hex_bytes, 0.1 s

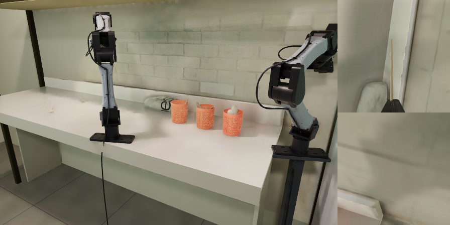R 606 172 1048, 15 53 83, 98 1 -19, 98. L -329 137 1386, -1 78 63, 24 -61 76, 0. Camera 478, 0 33 94, 100 1 0

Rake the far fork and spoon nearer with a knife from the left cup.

8008008008008008000007427DE7E38037AC889FFF
